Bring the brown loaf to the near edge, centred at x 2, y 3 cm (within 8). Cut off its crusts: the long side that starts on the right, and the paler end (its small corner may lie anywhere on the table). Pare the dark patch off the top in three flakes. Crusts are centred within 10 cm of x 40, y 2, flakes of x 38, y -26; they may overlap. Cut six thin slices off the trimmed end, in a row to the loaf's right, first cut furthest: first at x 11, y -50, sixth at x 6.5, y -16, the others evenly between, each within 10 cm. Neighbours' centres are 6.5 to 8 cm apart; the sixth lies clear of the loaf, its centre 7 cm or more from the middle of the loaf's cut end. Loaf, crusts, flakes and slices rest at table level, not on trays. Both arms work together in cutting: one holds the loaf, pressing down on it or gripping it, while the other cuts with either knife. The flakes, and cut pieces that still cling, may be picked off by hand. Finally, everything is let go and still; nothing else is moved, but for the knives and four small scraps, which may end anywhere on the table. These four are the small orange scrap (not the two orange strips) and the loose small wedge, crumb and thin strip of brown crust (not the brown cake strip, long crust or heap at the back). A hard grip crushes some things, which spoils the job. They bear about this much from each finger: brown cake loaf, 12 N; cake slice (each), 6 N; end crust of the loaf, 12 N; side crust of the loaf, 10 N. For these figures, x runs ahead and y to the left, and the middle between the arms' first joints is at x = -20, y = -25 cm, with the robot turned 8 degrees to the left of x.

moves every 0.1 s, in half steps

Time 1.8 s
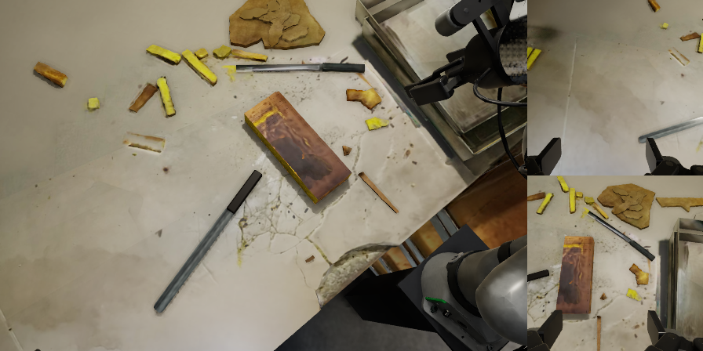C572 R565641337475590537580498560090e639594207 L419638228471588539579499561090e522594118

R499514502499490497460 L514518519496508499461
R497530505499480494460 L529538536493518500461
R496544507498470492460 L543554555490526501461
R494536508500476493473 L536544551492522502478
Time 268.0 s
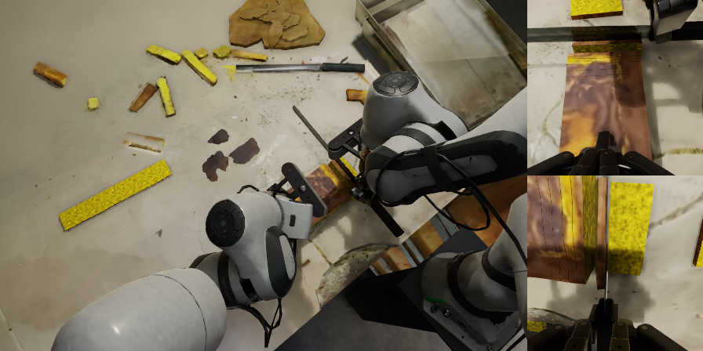C572 R561724305510595471578511562017e609568274 L521724302540587528555501416001e461587215

R507498500 L507496500
R507502504 L507496500
R506502506 L507496500
R504504505 L507496500
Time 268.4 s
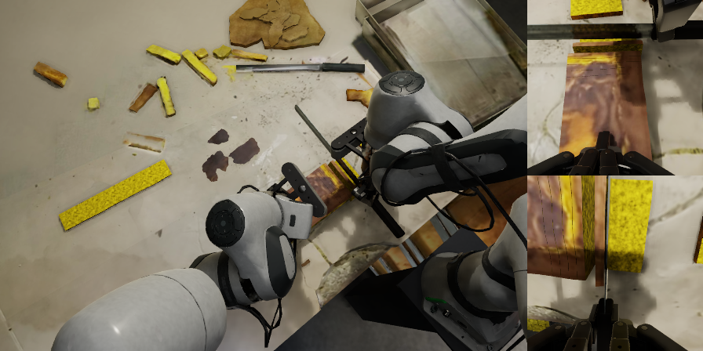C572 R562724305509595470578512561017e611568274 L521724302540587528555501416001e461587215

R502504504 L507496500
R502504504 L507496500
R502504504 L507496500
R502504504 L507496500
R502504504 L507496500
R502504504 L507496500
R502502504 L507496500
R502502504 L507496500
R504504505503500495490 L507496500
R506504506506500492490 L507496500
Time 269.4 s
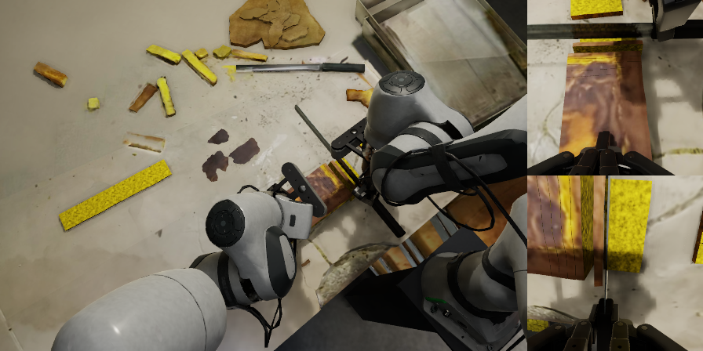C572 R562724305509595471578511562017e611568274 L521724302540587528555501416001e461587215

R504508505507500490490 L507496500
R502514501507502490490 L507496500
R500518500508502491490 L507496500
R500524500508500491490 L507496500
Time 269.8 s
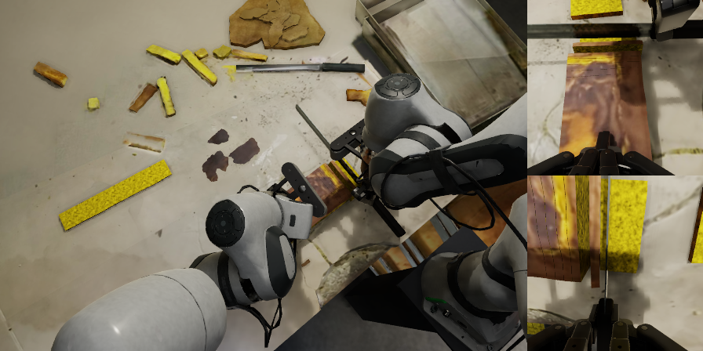C572 R563725306512596473578508562017e609568274 L521724302540587528555501416001e461587215

R498526499508500491490 L507496500
R498526496508500491490 L507496500
R493524493507502493490 L507496500
R489524491503502495490 L507496500
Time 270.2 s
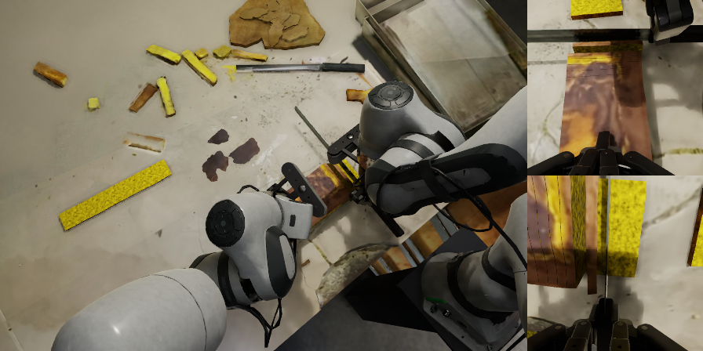C572 R563727306514596476578504563017e605568274 L521724302540587528555501416001e461587214

R487522487 L507478500
R486522486 L508460498
R483520486 L498458492499494497500
R483520486 L490456486500492500500
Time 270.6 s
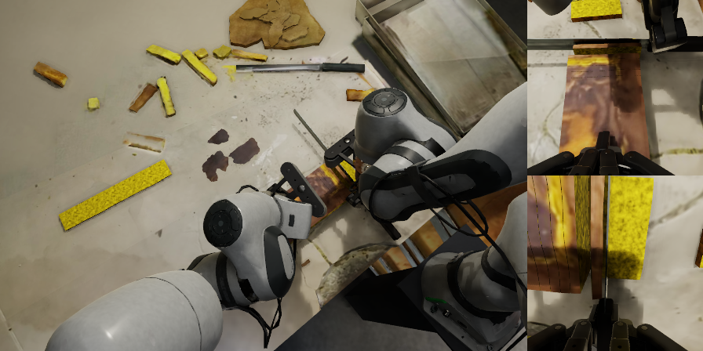C572 R562729305515596477579503562017e601568274 L521723302541587527555500416001e460587214

R485516490 L479462481500490500500
R490512493 L472468477501490503500
R481510489500498500490 L469470474501490503500
R467506485 L469472474502490504500
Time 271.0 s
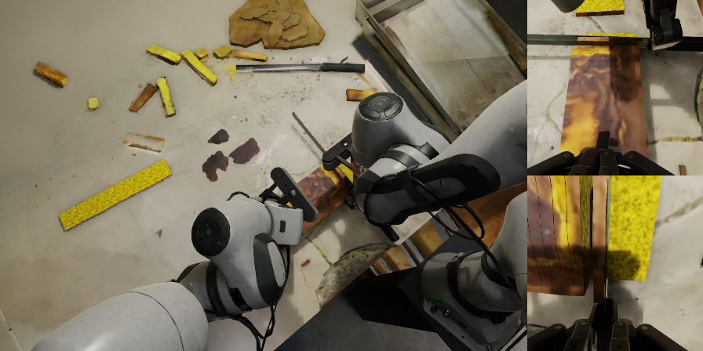C572 R561730303516596477578502562017e598568273 L516722298542587528558498418001e456585210

R456504480500496500490 L468472476502490504500
R452504478500494500490 L467474478504492505500
R445504478500492500490 L467474480504492505500
R443502477500494500490 L467476480504492505500
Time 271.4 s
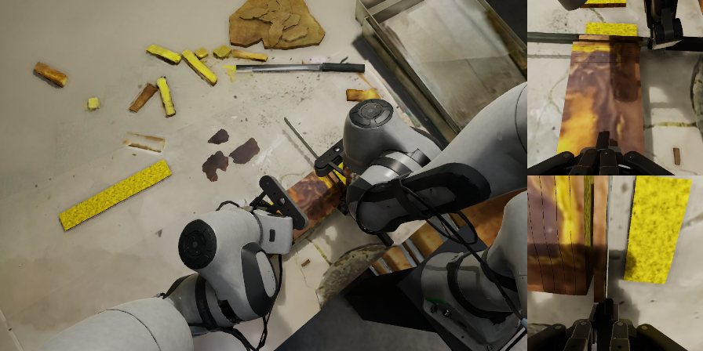C572 R556731301516596477577502564017e595569273 L511721294542587528560497420001e453584206

R453502483 L476476489504492505500
R457502485500496500490 L478476490506494506500
R460502485 L480476491506494506500
R461502483500496500490 L478476493506494506500
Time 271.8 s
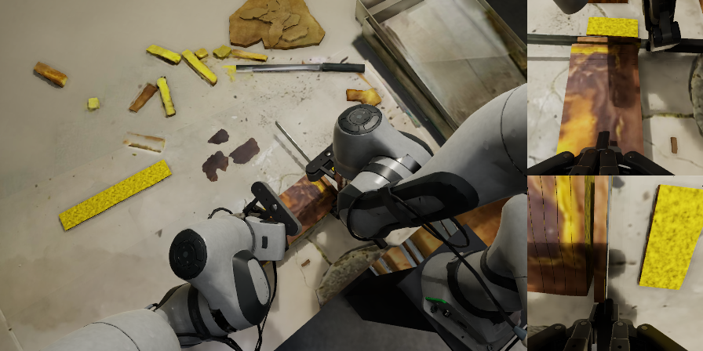C572 R553731299517596478575502566017e593569272 L509721292542586529561497421001e451584203

R464502485 L483478496504494508500
R465502484 L487478501504496508500
R465502484 L492478504504496508500
R465500484497500501490 L496478507504496508500
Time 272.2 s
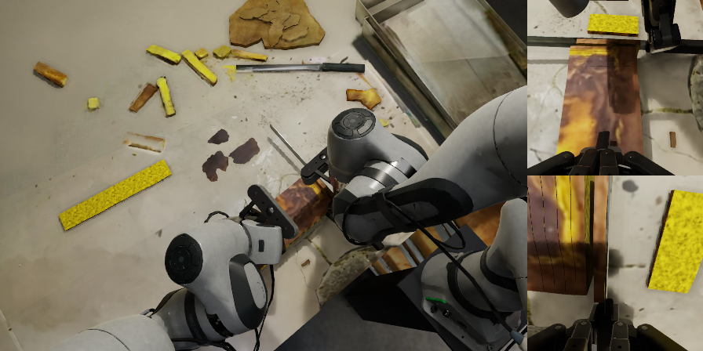C572 R550731298517596479574501567017e591569271 L507721290541586529562497421001e451583202

R462500484 L496478507504496508500
R465500484 L496478507504496508500
R471502485 L496482507503496507500
R475502488 L493488503501498506500
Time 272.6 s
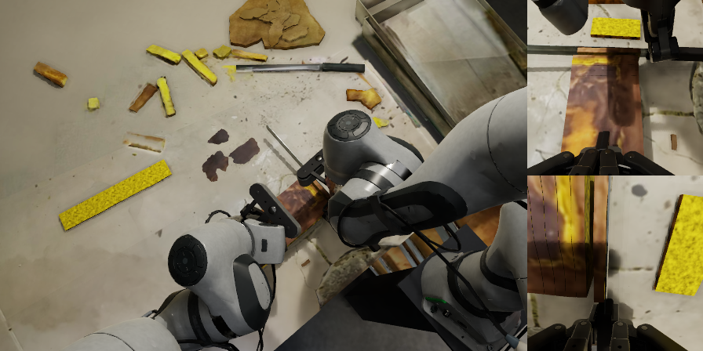C572 R548731297517596479574502567017e590569270 L507719291540587531563499422001e453582201

R479500488 L494494501
R479500488
R479500488
R479500488 L503502502
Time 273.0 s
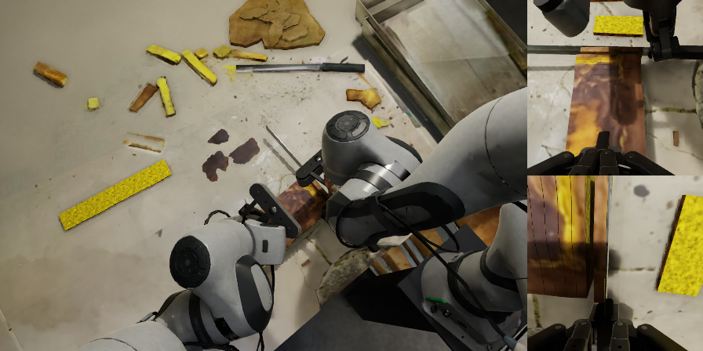C572 R548731297517596479574502567017e589569270 L506718291537588531563501422001e456580200

R482500491 L503502502
R488502497 L503502502
R496502499 L503502502
L505502503
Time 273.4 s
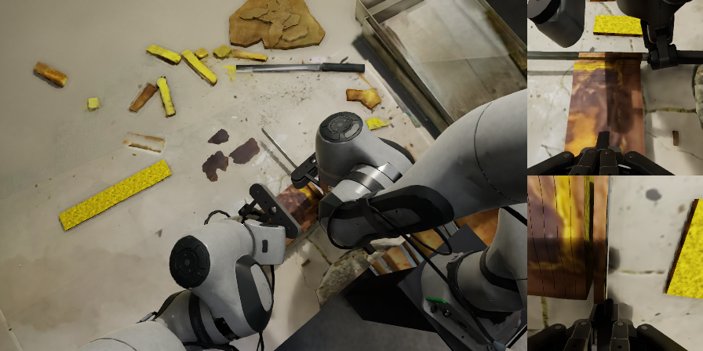C572 R545731296517596478574502567017e587570269 L506718291537588531563501422001e456580200

L505500503
L505500503
L504500505
L504500505
L504500505
